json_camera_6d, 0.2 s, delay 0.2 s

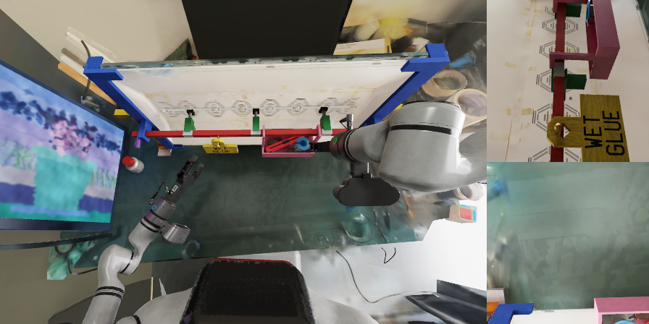R 207 -38 540, 6 -4 100, -100 0 6, 20. L -142 5 623, 54 -80 26, 7 35 94, 65. Camera 750, -6 -35 -94
{"right": {"position": [0.207, -0.038, 0.540], "rotation": [0.000, 0.999, 0.044, -0.998, -0.002, 0.057], "gripper": 0.020}, "left": {"position": [-0.142, 0.005, 0.623], "rotation": [0.837, 0.491, -0.242, 0.067, 0.346, 0.936], "gripper": 0.065}}

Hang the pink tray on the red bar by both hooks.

{"right": {"position": [0.209, -0.027, 0.521], "rotation": [0.005, 0.999, 0.044, -0.998, 0.002, 0.065], "gripper": 0.020}, "left": {"position": [-0.142, 0.005, 0.622], "rotation": [0.837, 0.491, -0.242, 0.066, 0.347, 0.935], "gripper": 0.066}}
